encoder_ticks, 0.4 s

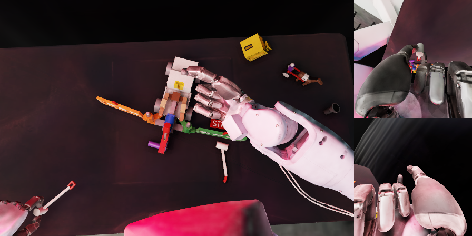R joints 45 -51 36 113 23 -26 -10, 472 -28 304, 40 82 40, -23 -33 91, 26, tips -51 -71 199, -47 -105 198, -28 -75 101, -8 -76 93, 11 -84 84. L joints 65 -113 -20 114 -115 -33 17, 208 390 105, 11 -22 -97, 98 -14 14, 17, tips -45 82 193, -44 108 192, -28 79 97, -7 80 91, 12 87 82. Camera 240 24 946, 20 -2 -98, -11 -99 0
2560,1472,2461,3335,2311,1749,1932,26,-51,-71,199,-47,-105,198,-28,-75,101,-8,-76,93,11,-84,84,2784,767,1816,3348,737,1678,2245,17,-45,82,193,-44,108,192,-28,79,97,-7,80,91,12,87,82

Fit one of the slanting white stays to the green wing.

2559,1456,2454,3340,2291,1760,1931,28,-51,-71,199,-47,-105,198,-28,-75,101,-8,-76,93,11,-84,84,2788,759,1851,3381,738,1722,2263,0,-45,82,193,-44,108,192,-28,79,96,-7,80,91,12,87,82
